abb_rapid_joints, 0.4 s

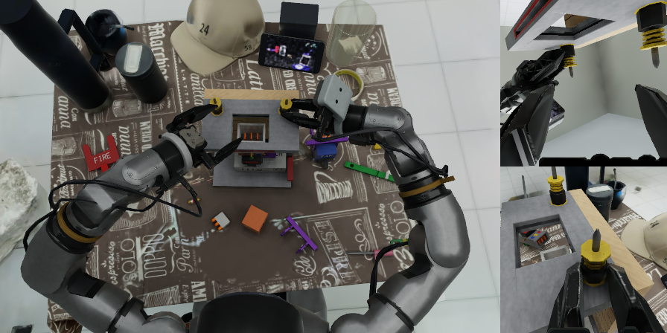R joints -82 -62 56 21 72 24 51, 380 -53 255, 33 86 -38, 93 -36 0, 18. L joints -97 77 -51 -12 82 -53 5, 333 55 302, 62 -67 -42, 77 62 16, 61. Camera 103 1 873, 27 2 -96, 1 -100 -2
T_ROB_R: MoveAbsJ [-82.0,-61.9,56.2,21.1,72.4,23.7,51.4], vmax, fine, tool0;
T_ROB_R: g_MoveTo 18.4;
T_ROB_L: MoveAbsJ [-97.1,77.0,-51.4,-12.1,82.1,-53.3,5.1], vmax, fine, tool0;
T_ROB_L: g_MoveTo 61.1;

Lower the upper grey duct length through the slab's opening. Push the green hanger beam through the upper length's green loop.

T_ROB_R: MoveAbsJ [-81.6,-62.1,55.9,21.2,72.7,23.5,51.7], vmax, fine, tool0;
T_ROB_R: g_MoveTo 33.4;
T_ROB_L: MoveAbsJ [-81.9,85.7,-46.2,-15.5,60.5,-33.9,-8.0], vmax, fine, tool0;
T_ROB_L: g_MoveTo 70.3;
